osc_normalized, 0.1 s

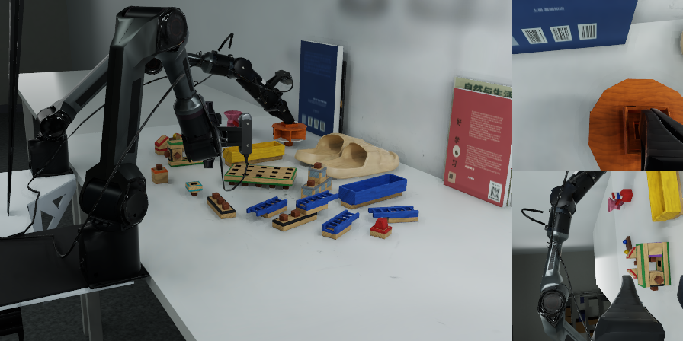R 298 6 133, 44 89 -16, -7 -15 -99, 40. L 652 257 77, 70 -10 -70, -15 -99 0, 0. Camera -200 -1169 451, 44 84 -30, 89 -46 1

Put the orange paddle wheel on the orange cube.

[0.000, 0.000, 0.000, 0.000, 0.000, 0.000, 0.21, 0.000, 0.000, 0.000, 0.000, 0.000, 0.000, 1.00]
